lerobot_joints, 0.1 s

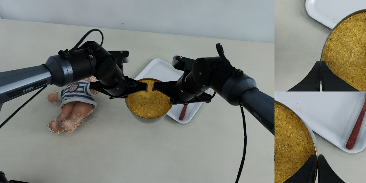R joints 30 99 -70 12 49 22, 325 -88 130, 17 21 -96, 1 -98 -21, 3. L joints -38 100 -72 2 47 -39, 324 61 136, 29 -18 -94, 0 -98 19, 3. Camera 4 -25 677, 52 8 -85, 15 -99 0
{"right_j1.pos": 30.4, "right_j2.pos": 99.4, "right_j3.pos": -69.8, "right_j4.pos": 12.1, "right_j5.pos": 49.4, "right_j6.pos": 22.4, "right_grip.pos": 3, "left_j1.pos": -38.3, "left_j2.pos": 99.6, "left_j3.pos": -72.3, "left_j4.pos": 2.4, "left_j5.pos": 47.4, "left_j6.pos": -39.2, "left_grip.pos": 3}

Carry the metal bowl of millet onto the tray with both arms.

{"right_j1.pos": 25.1, "right_j2.pos": 103.2, "right_j3.pos": -80.0, "right_j4.pos": 13.8, "right_j5.pos": 53.1, "right_j6.pos": 17.9, "right_grip.pos": 0, "left_j1.pos": -35.7, "left_j2.pos": 105.6, "left_j3.pos": -85.4, "left_j4.pos": -0.3, "left_j5.pos": 51.1, "left_j6.pos": -35.8, "left_grip.pos": 0}
